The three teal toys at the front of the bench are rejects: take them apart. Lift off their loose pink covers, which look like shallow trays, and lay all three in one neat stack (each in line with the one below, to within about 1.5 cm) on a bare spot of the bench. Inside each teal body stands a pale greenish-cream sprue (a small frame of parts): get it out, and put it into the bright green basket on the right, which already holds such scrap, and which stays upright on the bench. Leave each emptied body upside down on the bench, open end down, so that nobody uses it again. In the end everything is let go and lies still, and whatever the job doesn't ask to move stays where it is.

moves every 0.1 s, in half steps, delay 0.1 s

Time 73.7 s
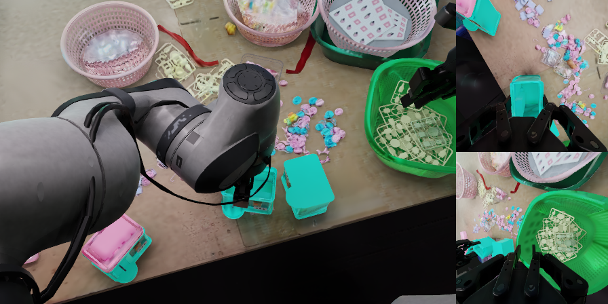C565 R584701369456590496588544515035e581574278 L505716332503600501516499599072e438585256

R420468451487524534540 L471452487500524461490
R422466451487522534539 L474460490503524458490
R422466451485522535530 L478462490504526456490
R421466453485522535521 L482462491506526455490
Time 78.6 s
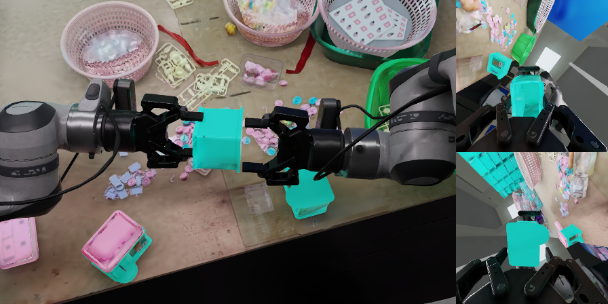C565 R500684338400500506497586450088e574576284 L487685343600499494502414550072e374617260

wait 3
R500494496
R501488492501500498500
R500484487
R499482485
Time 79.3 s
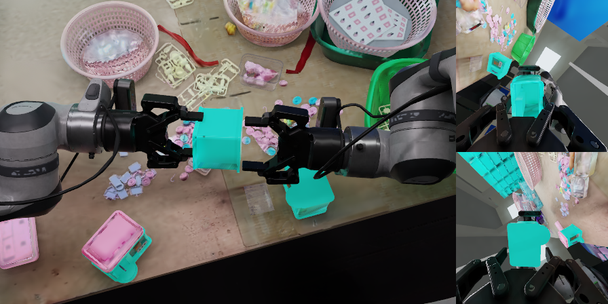C565 R500684339400500506497586450088e574576283 L487685343600499494502414550072e374617260

R500486483
R498492482
R499496485
R499500487
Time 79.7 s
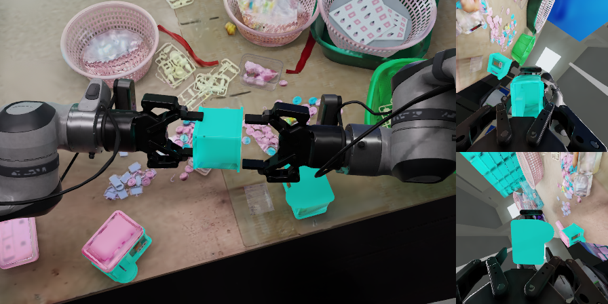C565 R500681339400500506497587450088e574575281 L487685343600499494502413550072e374617260

R499502487
R499502487
R498502489
R498500495
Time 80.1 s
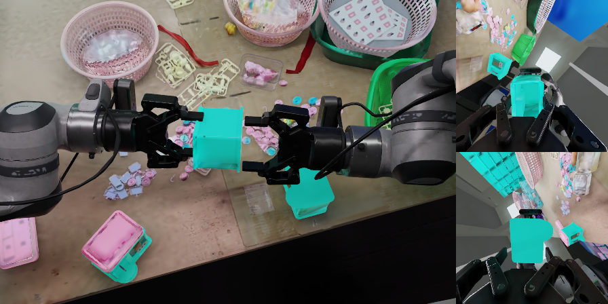C565 R499682337400500506497586450088e574575280 L487685343600499494502414550072e374617260

R496498499
R496498500
R495500502
R493500502
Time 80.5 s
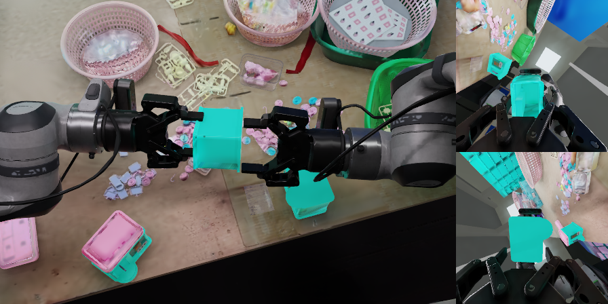C565 R499681337400501506497586450088e573574279 L487685343600499494502414550072e374617260

R492502504
R490502503
R490502503
R489502502
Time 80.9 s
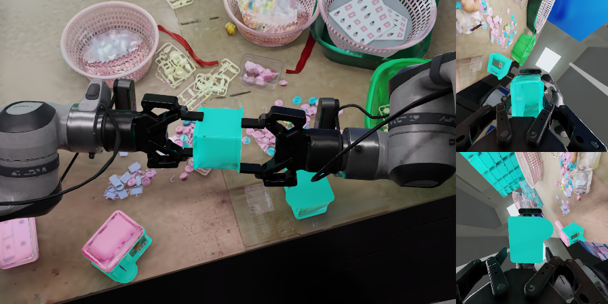C565 R498681337400501506497586450088e573574279 L487685343600499494502414550072e374617260

R488502504
R488502504
R492502504
R494502504
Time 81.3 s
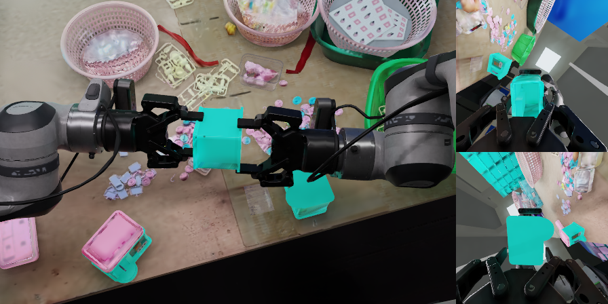C565 R496681336400501506497586450088e572574279 L487685343600499494502414550072e374617260

R496502505
R498502506
R498502506503500499460
R498502506503500499460
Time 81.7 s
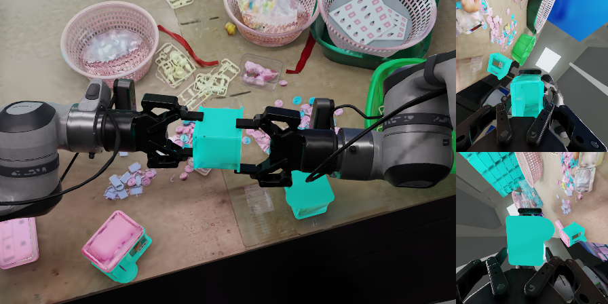C565 R496681336400501506497586450087e572574279 L487685343600499494502413550072e374616260

R496500505502500501460
R496500505502500501460
R497500503502498501460 L501502498500502500516
R497500503502498501460 L501502498500502500516
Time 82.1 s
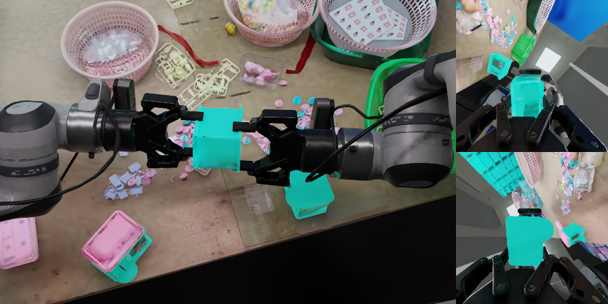C565 R496682337400501506498586450075e572574279 L487685343600500494502413550072e374616260

R497500503502498501460 L501502498500502500516
R499500504 L501502498500502500510
R512502502 L490502498
R523504500 L481502499
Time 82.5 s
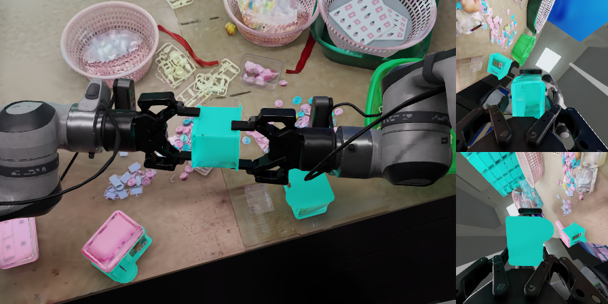C565 R495681337400501506498587450075e572574279 L487685343600500494502413550088e374616260

R538514495504500489490 L459502502
R550524491510500480490 L435502501
R545530487516498468490 L420502502501502515500
R534528483522496459490 L415504500501504530500
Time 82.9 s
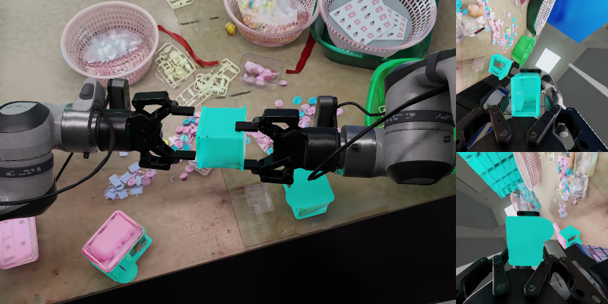C565 R498684338400507507503588452075e572574277 L483686344600500496502413550088e374615259

R519526477524492453490 L422504498502506546500
R505526470525490450490 L432502494501506554500
R498526465524488447490 L440502490499506559500
R499528463523488449490 L441506486498506563500
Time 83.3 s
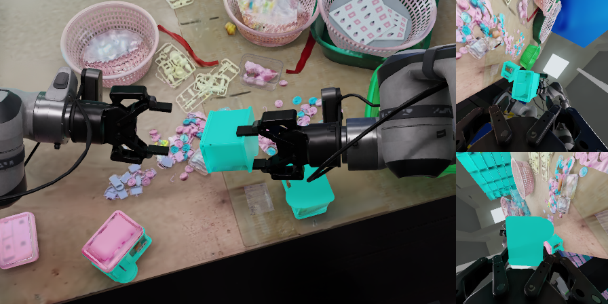C565 R500690339404528507524590463075e571572268 L473686346598517497517414548088e377606254

R504530465522486448490 L441514480499504566500
R509532469519486449490 L440520477499502566500
R513534471517486449490 L442526472499500566500
R515534471515486448490 L442530467499500566500
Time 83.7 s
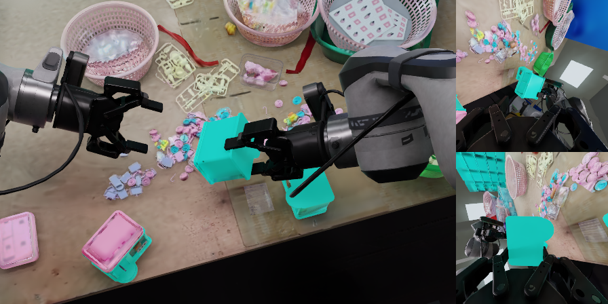C565 R498695336414551506549584477075e568571257 L466686345590544495541421546088e389591248

R515536471515484448490 L444532462499498566500
R516536474513482447490 L447532459501498566500
R517536477513480449490 L453534455506502564500
R518536481513480449490 L456534452508506563500
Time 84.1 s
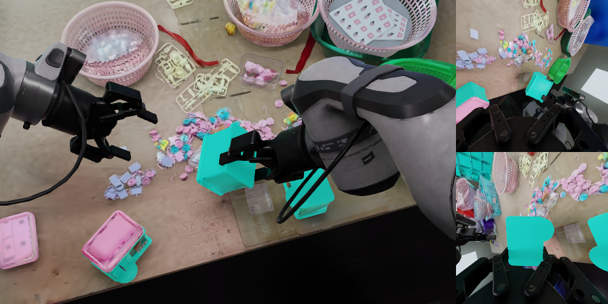C565 R498701333430571504571570489075e566571250 L461688341574567496562435545088e404581242

R516536485511480449490 L458532452511512562500
R516536487509480448490 L457532454514516559500
R514538486508478450490 L460528457517522558500
R513540488506478451490 L462528460518526556500
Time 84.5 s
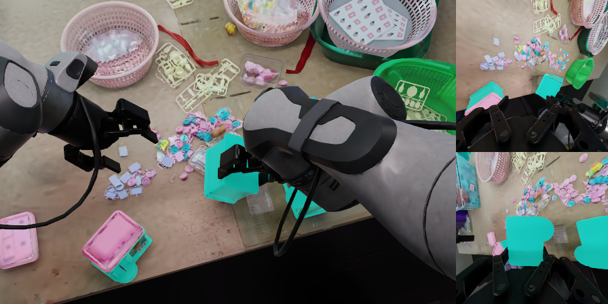C565 R500705331448585503585552501075e565571248 L458691335556583496577449538088e419575235

R515544489504478450490 L463526463518530554500
R519548490502478449490 L465524463516532553500
R520548493499478451490 L467522464514532552500
R520550493499478452490 L467522464513534552500
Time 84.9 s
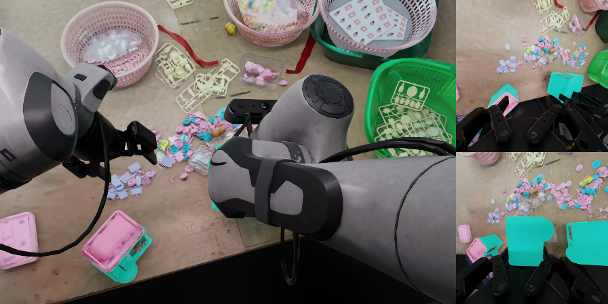C565 R500709328471596503595528515075e562572248 L455695330535594497591467524088e437573228

R518554492497480458490 L467520464511536551500
R519562488493482461490 L467520464510538548500
R518562485493490474490 L469522458507544537500
R516558485490496486490 L468526454507550526500
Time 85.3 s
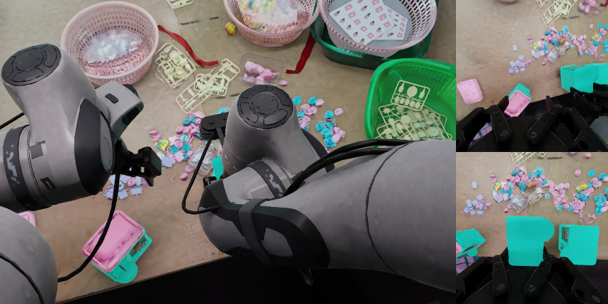C565 R502716326496600504596503528075e558572255 L451698323509600498600491504088e451574219

R514542490491500495490 L468528448505554515500
R514528497493502497490 L467528445504556508500
R515516499495502496490 L472532445501556503500
R516510502 L477534447500558500500
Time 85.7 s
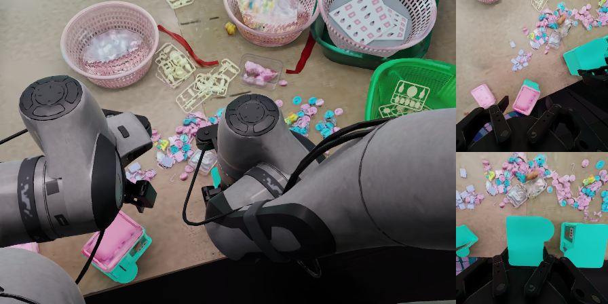C565 R502722324498600501596501529075e558572263 L447702315500600500597500478088e456575212

R516508502 L485544449501558498500
R516508502 L490550453501556498500
R515508501 L497540467501540498500
R513506499 L502542477500528496500
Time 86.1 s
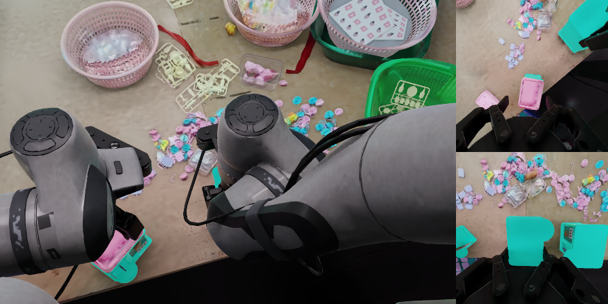C565 R502722325499600501596500529075e559573264 L443707308498600500588502452088e455575209

R508504496 L509542488500518496500
R506502496 L512544492498512493500
R503500497 L515544493498510493500
L517542496498510495500
